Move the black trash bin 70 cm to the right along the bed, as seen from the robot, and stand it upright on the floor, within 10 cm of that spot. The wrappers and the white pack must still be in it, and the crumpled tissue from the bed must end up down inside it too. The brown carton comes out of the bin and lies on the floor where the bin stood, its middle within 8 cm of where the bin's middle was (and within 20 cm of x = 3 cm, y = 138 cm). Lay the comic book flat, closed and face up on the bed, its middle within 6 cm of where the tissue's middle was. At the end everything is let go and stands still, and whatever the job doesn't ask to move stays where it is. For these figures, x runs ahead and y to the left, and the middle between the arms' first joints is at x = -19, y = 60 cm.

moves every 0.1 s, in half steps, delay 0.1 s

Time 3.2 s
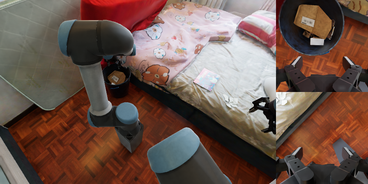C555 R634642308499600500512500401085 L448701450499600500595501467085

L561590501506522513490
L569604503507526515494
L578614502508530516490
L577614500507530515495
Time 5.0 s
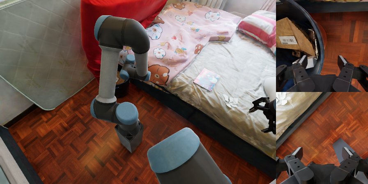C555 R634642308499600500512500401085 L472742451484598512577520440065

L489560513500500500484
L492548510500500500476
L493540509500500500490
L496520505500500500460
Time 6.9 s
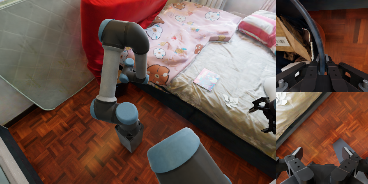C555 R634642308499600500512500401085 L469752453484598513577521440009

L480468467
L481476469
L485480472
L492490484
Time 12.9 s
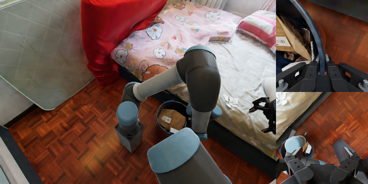C555 R634642308499600500512500401085 L606755345483598507592518466009

L500498500500500500507
L500498500500500500524
L500496500500500500516
L503482498500500500516
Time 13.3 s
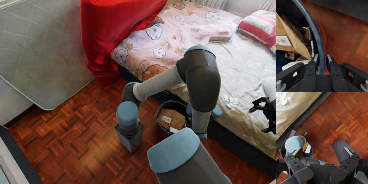C555 R634642308499600500512500401085 L606755345483598507592518466023

L505470497500500500505
L511436496
L516414495
L504418514500482493500
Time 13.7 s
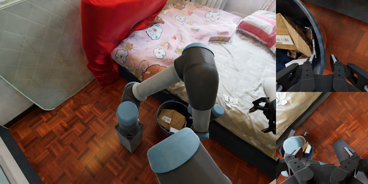C555 R634642308499600500512500401085 L606748344482598507592519466033

L485444533500462488500
L461476556499442482500
L455490565498436480500
L452500568499436479500
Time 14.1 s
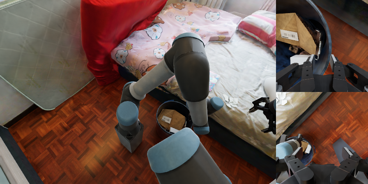C555 R634642308499600500512500401085 L605739349487599504598514483033

L455500565499438482500
L464500549499454487500
L472500535498466489500
L487498517500486496500
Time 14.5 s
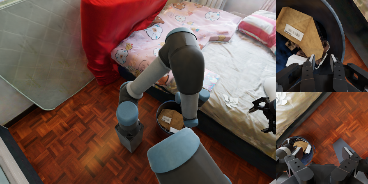C555 R634642308499600500512500401085 L596740360498600500597502523033

L493498509501492497500
hold
hold
hold
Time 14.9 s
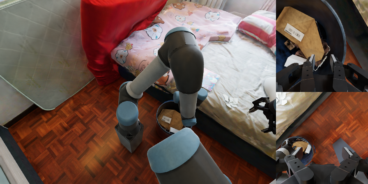C555 R634642308499600500512500401085 L595740362500600500596500528033

hold
L497514502
L497528502500502500500
L497548502500504500500
L497556502
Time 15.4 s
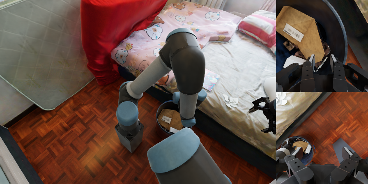C555 R634642308499600500512500401085 L595743362500600500596500527033

L497560502
L498556501
L498548501500502500500
L500542500
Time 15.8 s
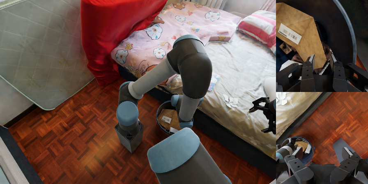C555 R634642308499600500512500401085 L594751362500600500597500526033

L492524498498502508500
L485508498496500516500
L478494495494500525492
L478492495494500525492
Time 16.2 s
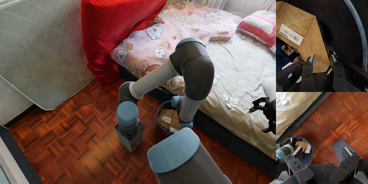C555 R634642308499600500512500401085 L592756362493600499597507525033

L481492495495500522489
L482494497494500518500
L492494498496500509475
L497496499498500504478
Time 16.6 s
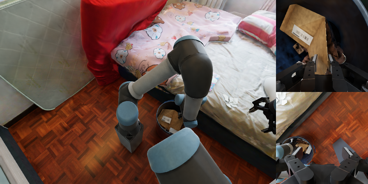C555 R634642308499600500512500401085 L588755361480598495595520525022

L503498501500500500478
L503500501500500500487
L503500501500500500487
L503500501500500500487
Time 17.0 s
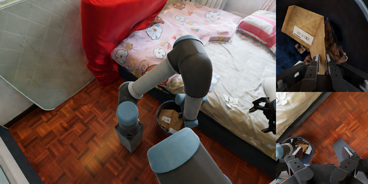C555 R634642308499600500512500401085 L588755361479598495595521524013

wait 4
L500488500
L500474500
L500450500
L498436501
L497412499
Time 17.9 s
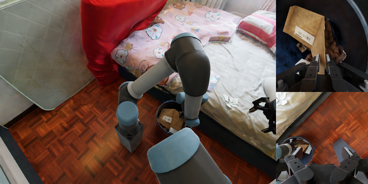C555 R634642308499600500512500401085 L589751361479598495595521524012

L497400499
L497382499
L497374499
L497366499
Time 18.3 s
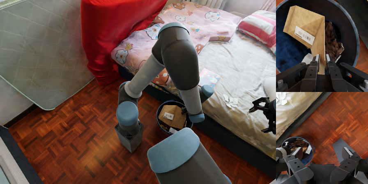C555 R634642308499600500512500401085 L588731361479598495595522524012

L500366500
L500374500
L502384499
L500416500
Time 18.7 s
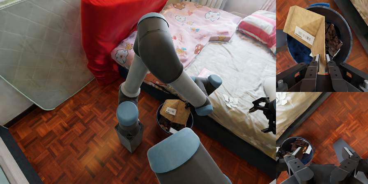C555 R634642308499600500512500401085 L588708361479598495595522524012

L500444500
L500476500
L500488500
hold
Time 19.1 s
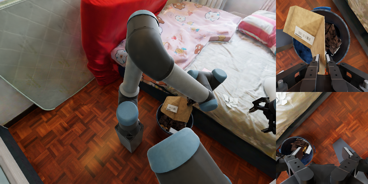C555 R634642308499600500512500401085 L588699361479598495595521524012

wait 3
L487500506500502500490
L475500513498504501490
L441500531498512504490
L417500545496518505490
L381502562493524509490
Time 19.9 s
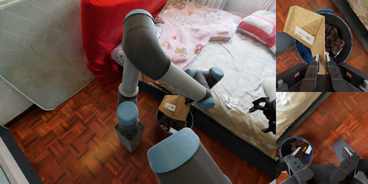C555 R634642308499600500512500401085 L583698364478597495595522520012

L363502571492528510490
L351502578493530511490
L349502579493532511490
L351506578493530511490
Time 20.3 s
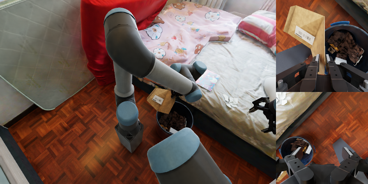C555 R634642308499600500512500401085 L559698377472596495596528502012

L348510577492530510490
L351520578492530510490
L353528581493532511490
L360544582490540515490
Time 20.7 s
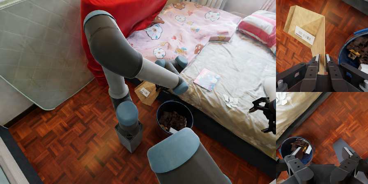C555 R634642308499600500512500401085 L533700391465594497593533483012

L362554581487548517490
L368568579484554519490
L371576577486556520490
L377586579486556520490
